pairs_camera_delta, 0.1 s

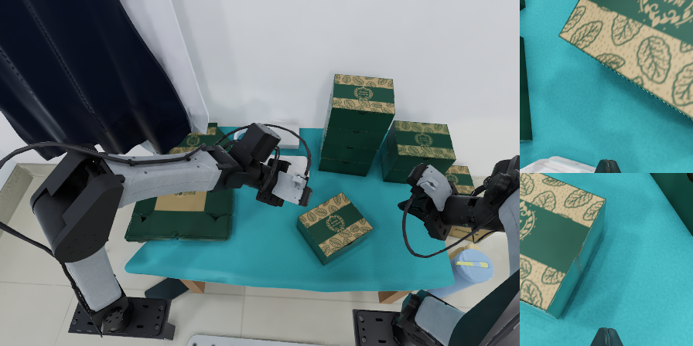R 310 72 649, -52 2 86, 59 -71 37, 0. L 89 43 729, 74 29 61, -32 94 -6, 0. Camera 738, -4 -55 -84

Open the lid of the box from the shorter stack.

R: position x=-25 y=+34 z=+1 rotation rx=-4.2 ry=+1.9 rz=-2.2 | L: position x=+17 y=-3 z=+10 rotation rx=-5.7 ry=+5.0 rz=+4.8
